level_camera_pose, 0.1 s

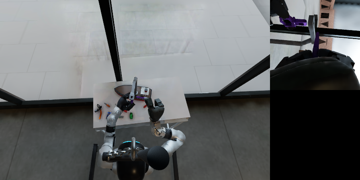R 72 717 278, -55 11 83, -10 -99 6, 13, tips -28 77 129, -23 90 127, -57 44 58. L -10 795 292, 61 -78 -13, 20 -1 98, 37, tips 24 56 122, 25 98 127, 50 34 46. Camera 1100, 1 91 42, 100 -1 0
R518679319445511583490401506013t500500500i500500500m500500500 L498699323561422487520499598037t500500500i500500500m500500500

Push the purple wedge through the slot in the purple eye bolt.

R518679319445511583490401506000 L497698323561422487520499598000
